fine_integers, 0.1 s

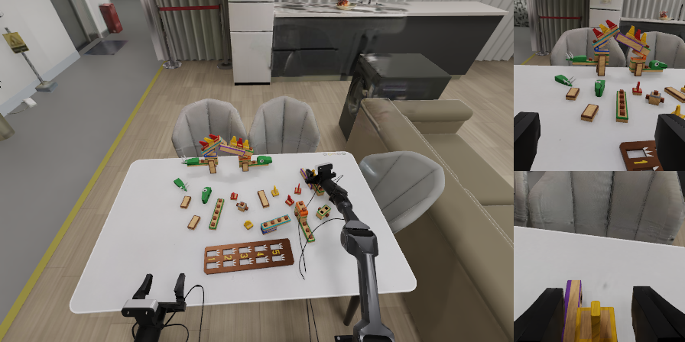R 718 -298 71, 94 24 -25, 25 -97 -1, 44. L 186 281 191, 99 -7 -7, -7 -100 2, 80. Camera -68 23 907, 69 -3 -72, -5 -100 0
71776,-29837,7108,-23496,-2923,-18141,4419,18601,28083,19063,22562,-621,20964,8040

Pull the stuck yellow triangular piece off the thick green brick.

71885,-29135,6368,-23427,-3048,-18012,4326,18602,28083,19067,22559,-618,20965,8040
